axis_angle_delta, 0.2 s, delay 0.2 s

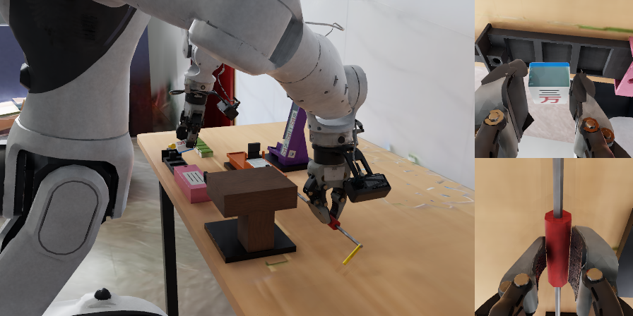R 372 -314 51, 2 -4 -100, -100 0 -2, 18. L 236 191 80, -16 14 -98, 0 -99 -15, 32. Camera -75 -1043 442, 33 89 -31, 94 -34 0

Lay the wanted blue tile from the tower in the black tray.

right position: -0.8 0.5 -0.2; rotation: -0.71 0.70 -0.08 0.3; gripper: 0.5
left position: -1.1 0.1 -1.0; rotation: 0.22 0.97 0.04 2.9; gripper: 0.0
